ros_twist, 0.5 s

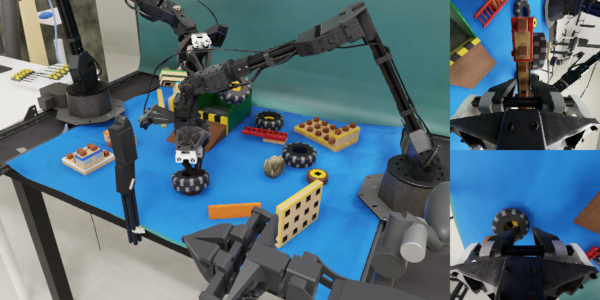R -135 -10 37, -1 -1 -100, 94 35 -1, 35. L 24 60 189, -39 -66 -65, -32 -56 76, 31. Camera -777 -448 546, 75 42 -51, 49 -87 0

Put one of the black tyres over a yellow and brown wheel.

right_twist: {linear: {x: 0.000, y: -0.001, z: 0.017}, angular: {x: 0.00, y: 0.00, z: 0.01}}
right_gripper: {position: 0.035}
left_twist: {linear: {x: 0.000, y: 0.000, z: 0.000}, angular: {x: 0.00, y: 0.00, z: 0.00}}
left_gripper: {position: 0.000}
